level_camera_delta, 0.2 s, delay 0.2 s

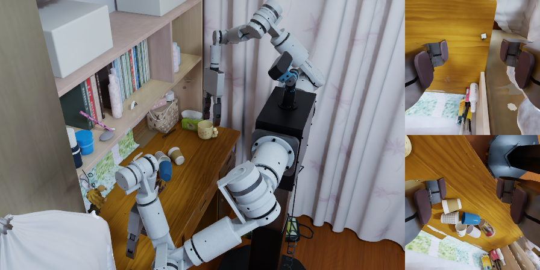R 46 1117 1767, -5 97 -23, 42 -19 -89, 101. L -254 1209 1011, -19 98 11, -35 3 -94, 102. Base. Camera 1369, 0 56 83, 100 0 0

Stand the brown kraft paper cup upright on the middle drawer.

R419550505489576494494 L500500500 B500500500
